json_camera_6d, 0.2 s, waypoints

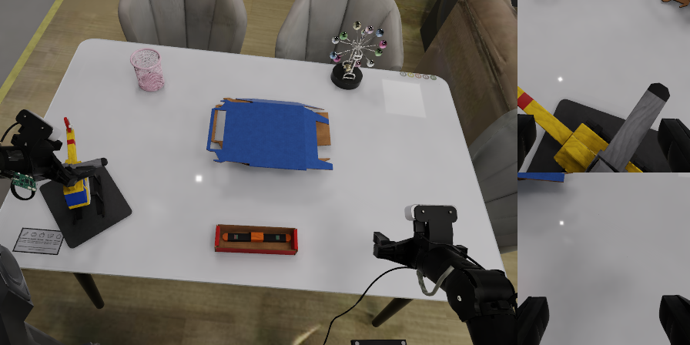R 277 129 673, -8 -14 99, 100 3 8, 74. L -402 -31 746, 30 -9 95, 81 55 -21, 85. Camera 814, 9 -51 -86
{"right": {"position": [0.277, 0.129, 0.673], "rotation": [0.041, -0.990, -0.137, 0.996, 0.029, 0.084], "gripper": 0.074}, "left": {"position": [-0.402, -0.031, 0.746], "rotation": [0.500, -0.832, -0.240, 0.811, 0.547, -0.209], "gripper": 0.085}}

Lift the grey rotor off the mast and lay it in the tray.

{"right": {"position": [0.277, 0.129, 0.673], "rotation": [0.040, -0.990, -0.138, 0.996, 0.029, 0.083], "gripper": 0.075}, "left": {"position": [-0.397, -0.031, 0.750], "rotation": [0.489, -0.837, -0.245, 0.808, 0.541, -0.233], "gripper": 0.086}}
